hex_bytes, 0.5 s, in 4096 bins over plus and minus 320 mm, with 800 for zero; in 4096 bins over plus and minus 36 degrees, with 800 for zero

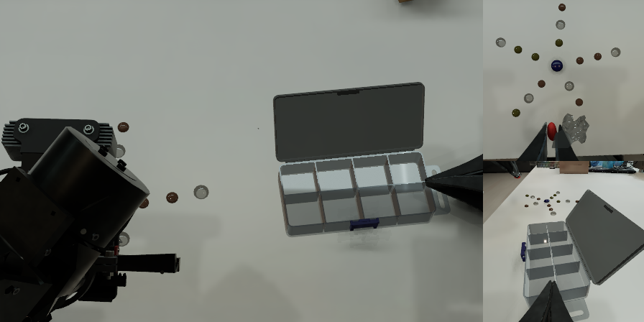R 181 665 351, -97 22 8, 8 1 100, 0. L -123 618 264, 3 88 47, 100 -1 -4, 10. Camera 695, 0 87 49, 100 0 0

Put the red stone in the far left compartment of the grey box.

8048028028057FB7FAFFF9D3B068FB5CC7F2C32F63
